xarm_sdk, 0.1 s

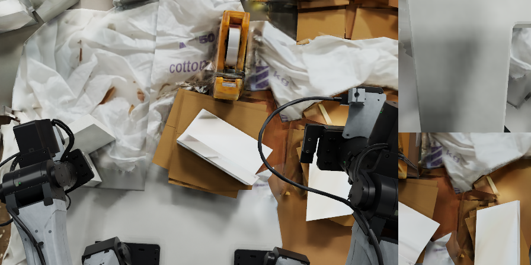R 276 -230 331, 51 1 -86, 0 -100 -1, 98. L 190 276 171, 13 12 -98, 54 -84 -4, 23. Camera 148 2 983, 17 1 -98, 5 -100 0
right.set_servo_cartesian([275.7, -229.6, 331.2, -179.0, -30.3, -0.4])
right.set_gripper_position(850)
left.set_servo_cartesian([189.7, 275.7, 171.3, -177.9, -9.9, 32.2])
left.set_gripper_position(200)

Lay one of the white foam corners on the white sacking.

right.set_servo_cartesian([277.9, -227.8, 332.3, -178.8, -30.7, 0.3])
right.set_gripper_position(835)
left.set_servo_cartesian([189.9, 275.9, 174.5, -177.9, -9.9, 32.2])
left.set_gripper_position(143)
